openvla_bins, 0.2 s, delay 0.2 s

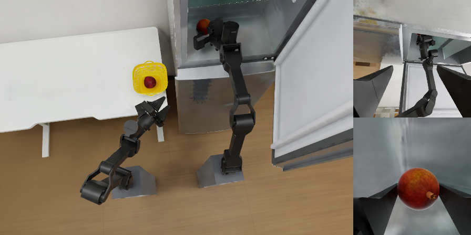R 125 -402 1006, -47 -70 54, 88 -45 18, 68. L -49 -61 971, 70 -70 14, -17 -35 -92, 84. Camera 1224, 0 -32 -95

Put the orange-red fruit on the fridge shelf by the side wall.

125 123 135 128 127 127 186 128 128 128 128 128 128 249
